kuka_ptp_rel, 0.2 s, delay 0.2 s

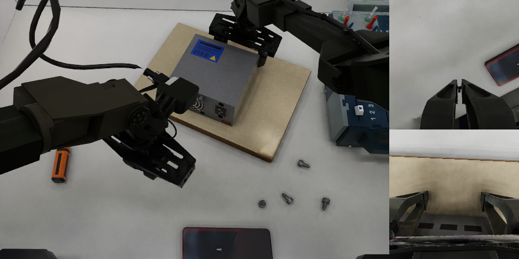R joints 20 51 -28 0 61 45, 529 -81 41, 10 5 -99, -40 -91 -8, 71. L joints -45 -3 36 0 56 -12, 207 84 160, 1 -1 -100, -57 -83 0, 3. Camera 22 -6 677, 44 4 -89, 2 -100 -4

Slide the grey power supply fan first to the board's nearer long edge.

R: PTP_REL {A1 0.42, A2 -0.07, A3 0.67, A4 -0.43, A5 -0.72, A6 0.57}
L: GRIP(0.0)
